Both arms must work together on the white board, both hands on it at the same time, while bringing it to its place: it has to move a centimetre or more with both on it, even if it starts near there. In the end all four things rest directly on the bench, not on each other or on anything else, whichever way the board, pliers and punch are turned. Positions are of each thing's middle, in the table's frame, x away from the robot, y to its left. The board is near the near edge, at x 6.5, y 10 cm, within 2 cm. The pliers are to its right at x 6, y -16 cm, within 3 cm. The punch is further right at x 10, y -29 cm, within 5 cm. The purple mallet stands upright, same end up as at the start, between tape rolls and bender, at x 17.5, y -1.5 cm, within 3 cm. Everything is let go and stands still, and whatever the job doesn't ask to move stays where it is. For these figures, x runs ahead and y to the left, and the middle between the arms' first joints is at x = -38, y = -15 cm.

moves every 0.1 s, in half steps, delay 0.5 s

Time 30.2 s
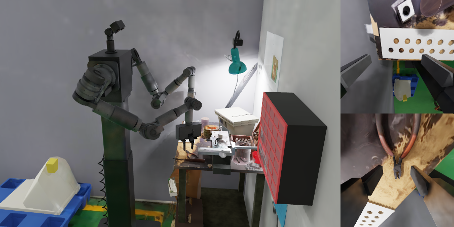C520 R525712665501600501408501461044e466657615 L535689779499600501489501401080e480667792

R500508498
R500508500
R500506500
R500502500500500500464e507498491
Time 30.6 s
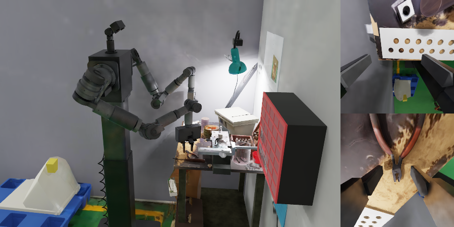C520 R524715665501600501408501461044e466658614 L535689779499600501489501401080e480667792

R498500500500500500464e507498491
R502500496498500500484
R502500498500500500492
R500500500500500500492
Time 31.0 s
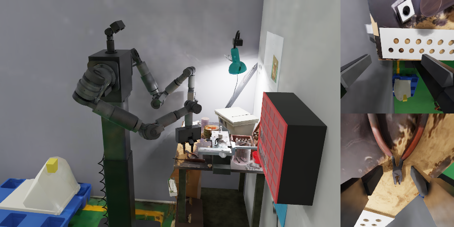C520 R524716666500600501408500461035e466658614 L535689779499600501489501401080e480667792

R500502500500500500492
R500490500
R500478500
R502476500
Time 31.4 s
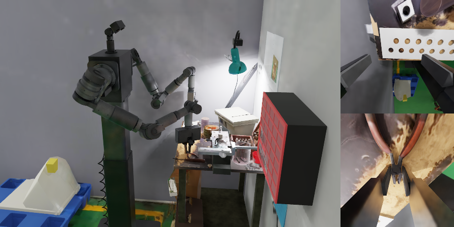C520 R524716665500600501408500461017e466658613 L535689779499600501489501401080e480667792

R502476500
R500484502
R500494502
hold
